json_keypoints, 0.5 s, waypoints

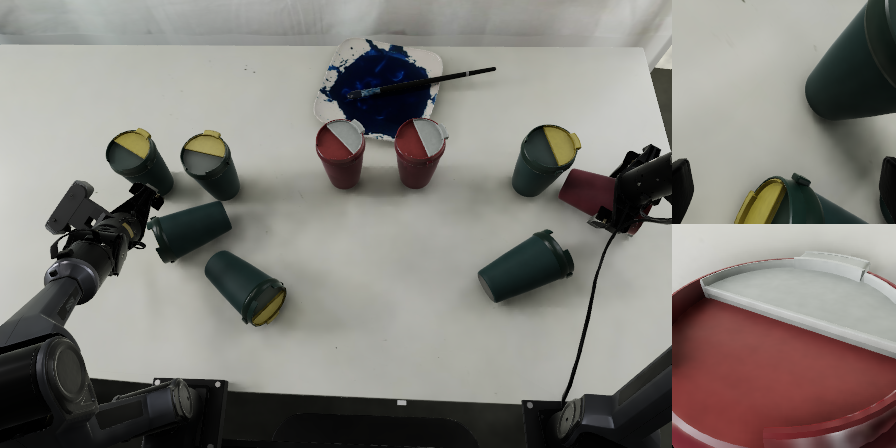R 386 -407 39, 17 15 -97, -87 48 -8, 90. L 307 426 100, 55 28 -79, 75 -57 32, 98. Camera -2 -13 843, 38 10 -92, 6 -99 -8
{"right": {"points": [365.2, -424.7, 156.1, 434.1, -433.4, 43.9, 338.3, -380.8, 34.6]}, "left": {"points": [241.5, 392.2, 194.1, 352.1, 392.1, 118.7, 262.8, 460.3, 80.8]}}

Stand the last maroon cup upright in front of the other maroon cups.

{"right": {"points": [365.6, -424.6, 155.0, 421.7, -425.8, 41.6, 351.8, -387.2, 34.9]}, "left": {"points": [247.8, 381.8, 243.3, 337.5, 394.8, 144.5, 223.2, 384.0, 111.5]}}
